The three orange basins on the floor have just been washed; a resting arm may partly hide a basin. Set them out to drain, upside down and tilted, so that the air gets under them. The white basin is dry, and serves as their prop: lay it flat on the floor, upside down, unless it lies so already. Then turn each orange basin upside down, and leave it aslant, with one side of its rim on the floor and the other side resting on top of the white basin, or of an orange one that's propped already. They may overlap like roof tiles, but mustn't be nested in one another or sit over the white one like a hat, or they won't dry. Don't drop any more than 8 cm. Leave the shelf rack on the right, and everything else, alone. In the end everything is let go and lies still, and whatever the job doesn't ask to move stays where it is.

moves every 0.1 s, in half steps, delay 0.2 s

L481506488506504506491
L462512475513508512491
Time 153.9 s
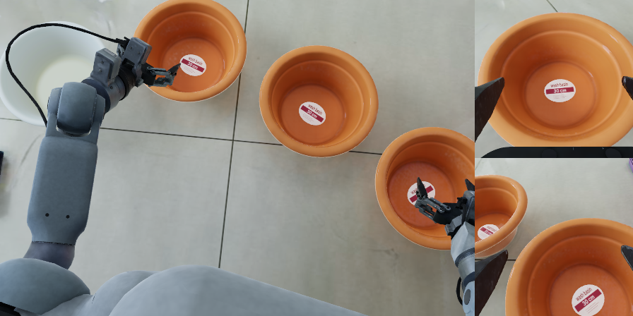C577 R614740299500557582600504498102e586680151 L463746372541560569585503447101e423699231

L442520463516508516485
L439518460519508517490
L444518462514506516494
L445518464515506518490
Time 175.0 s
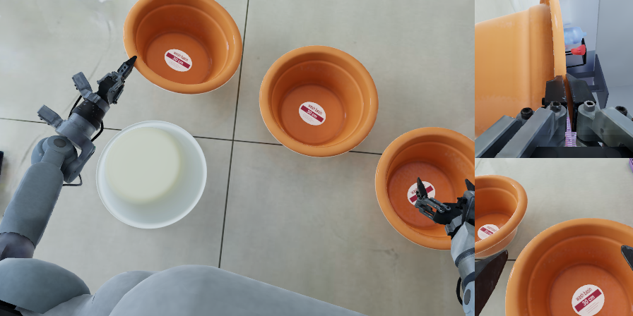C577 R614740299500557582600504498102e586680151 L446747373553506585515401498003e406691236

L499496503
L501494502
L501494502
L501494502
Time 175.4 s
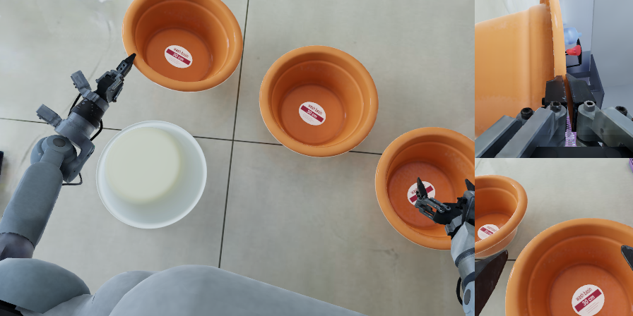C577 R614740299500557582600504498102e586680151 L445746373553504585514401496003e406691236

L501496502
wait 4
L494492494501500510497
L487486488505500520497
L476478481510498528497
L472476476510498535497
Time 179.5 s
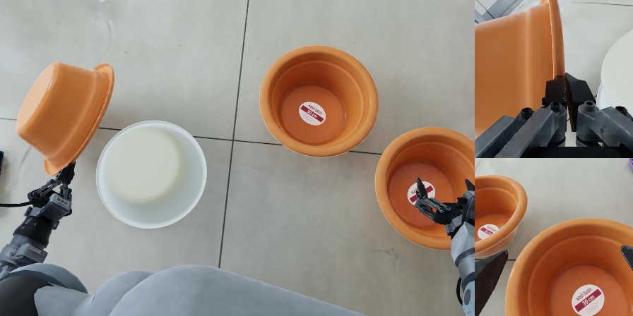C577 R614740299500557582600504498102e586680151 L415748308528526592572558462003e393655183

L480552456510500518497
L478552457514502523497e507532521
L478554457512500521497e495526529
L482562460511504519497
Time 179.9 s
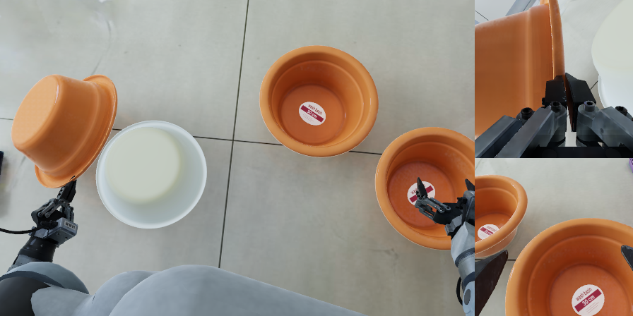C577 R614740299500557582600504498102e586680151 L413757299527519594559574468003e401664181

L482558466512504517497
L477554472509500514497e498538547
L481546477506500511497e487526547
L492534484501504508497
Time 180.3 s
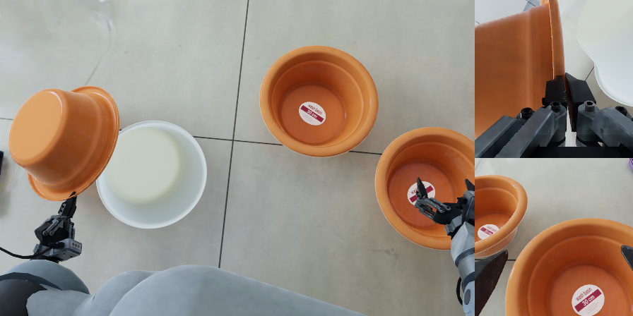C577 R614740299500557582600504498102e586680151 L409767293527512595548584476003e403672187

L494528489
L494522496
L495520498e492512530
L497518497e487508530
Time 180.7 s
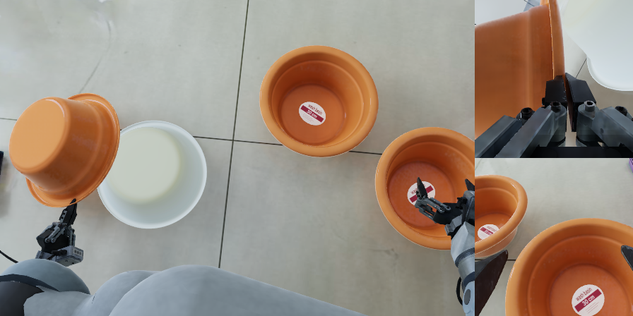C577 R614740299500557582600504498102e586680151 L408773291528512595544587476003e402676194

L501518496
L499516496
L495516498
L497512497
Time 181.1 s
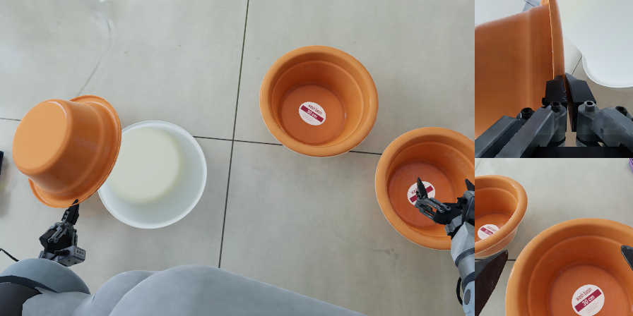C577 R614740299500557582600504498102e586680151 L408776291528512595544587476003e401678198

L497506497e495502515
L497502497e493500511
hold
L497500497
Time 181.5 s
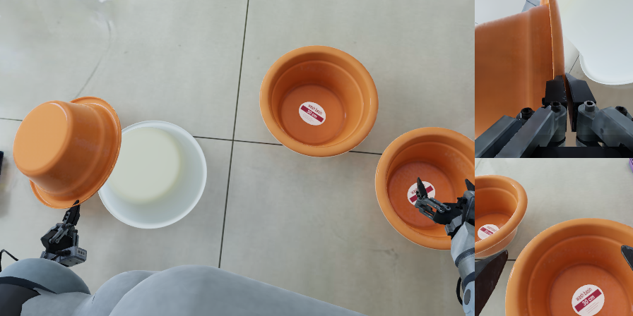C577 R614740299500557582600504498102e586680151 L408778291527512595544586476003e401680200

L497500497
L496498499
hold
hold
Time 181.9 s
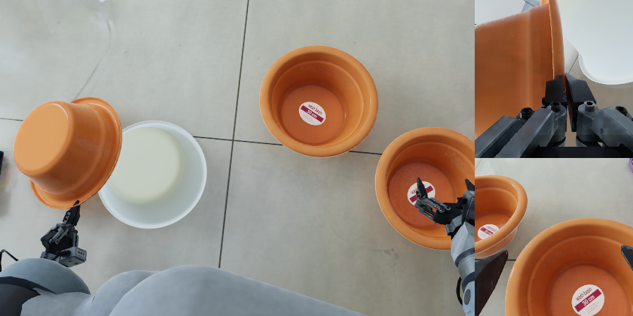C577 R614740299500557582600504498102e586680151 L408778290528512595544587476003e401680201

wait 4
R502502489503504508492 L500500500502500499522
R504506475505510515492 L500500500502500499522
R509514459506516523485 L498504484498500501517
R511514452510518528489 L496500470498500501505
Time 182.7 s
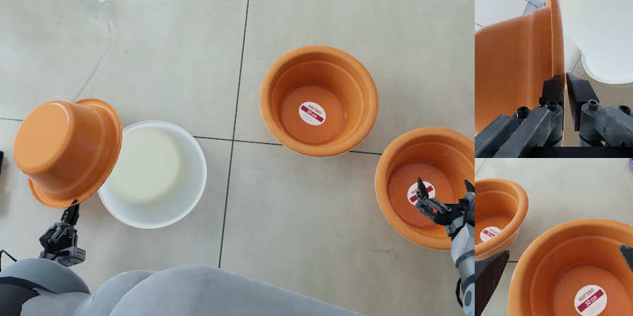C577 R613739299499556583600506497100e585680150 L407778291527511596544587477007e401680201

R513518447511520530485 L488496449
R514522442509518531490 L484496438e494490494
R512522445509516531485 L488474449494500502505e467450471
R515522446508518529490 L496448470489502504505
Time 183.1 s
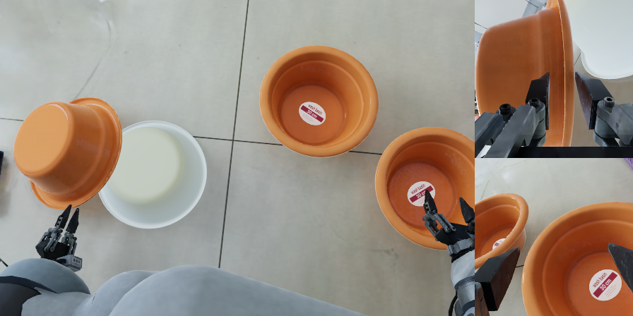C577 R615742289499548587594529485080e575680145 L406777284527511596544587478024e400677199

R510516463504512518494 L505448490
R508516468503508516490 L515450518497502499505
R507512466507510521491 L515448542492500501505
R507520459505512521493 L514440546494500500500
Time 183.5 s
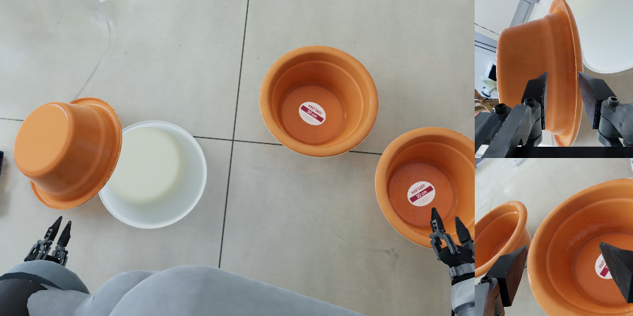C577 R617746280499545590587545478069e568679142 L404770278527517595542586473028e393666193

R507520459505510521489 L521442548496502499506e457440515
R509518461508510523491 L520448550494502502505e457444523
R509522461505510521494 L522452552494502502500
R507522459505510521500e499492492 L522454550496500499505
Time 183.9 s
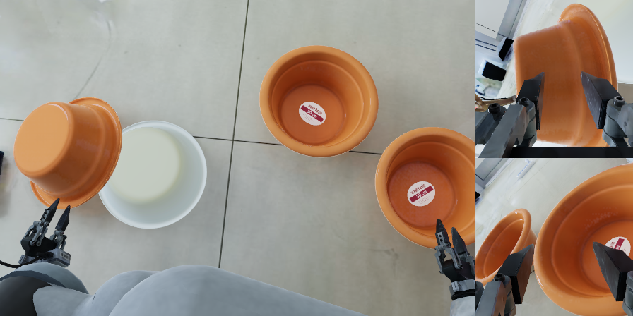C577 R617748274499539592577559476057e565679141 L406761286526524594541585467034e385654193

R507516459506510523500e503490490 L517452555496502499505
R505520460505508521500 L517454553496502501500
R506518464505508521500 L517452553496500501506
R508518463506508523500 L517452555494500502505
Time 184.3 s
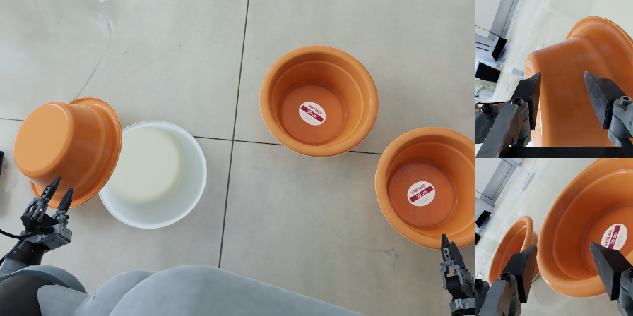C577 R619751265499533594563574475051e563678140 L409752298526530592540584462040e378643198

R508516468505508521500 L517452555496502501500
R511520471506508523500 L517454553496502501506
R510520475509508525500e517504505 L515454556494500502505
R511522477507508521500e519502506 L517454555494500502500
